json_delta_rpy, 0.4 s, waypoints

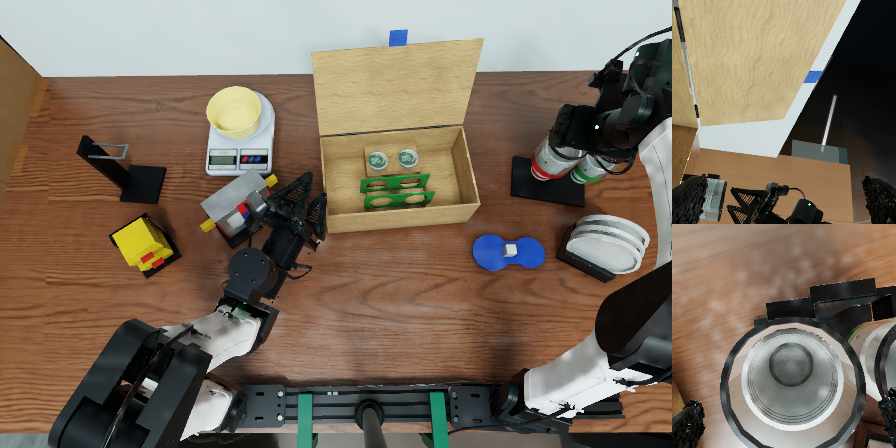R 449 -373 193, 46 -12 -88, -26 -96 -1, 76. L 347 87 206, 89 -45 8, 4 24 97, 71. Camera 64 34 799, 35 3 -94, 1 -100 -3

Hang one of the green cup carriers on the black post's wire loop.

{"right": {"position": {"x": -11.1, "y": 72.6, "z": 35.5}, "rotation": {"roll": -3.4, "pitch": -1.5, "yaw": 26.7}, "grip": 0.71}, "left": {"position": {"x": 0.1, "y": -0.1, "z": 0.2}}}
